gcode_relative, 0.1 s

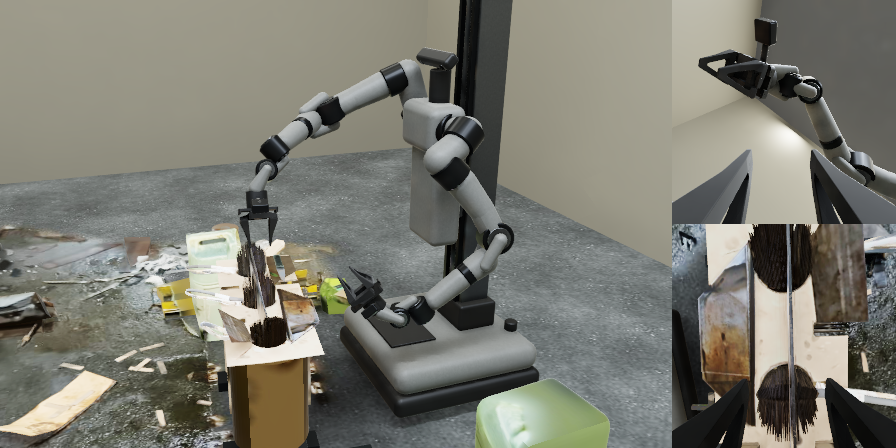R 543 94 206, 6 38 -92, 99 -16 0, 49. L 328 162 111, 61 -23 76, -73 20 65, 38. Camera 925 1694 854, -33 -88 -34, -94 35 0

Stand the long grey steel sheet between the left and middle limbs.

T1 G91 G1 X1.2 Y-1.4 Z0.0 A0.0 B0.0 C0.0 S49.8
T2 G91 G1 X0.0 Y0.0 Z0.0 A0.0 B0.0 C0.0 S37.7
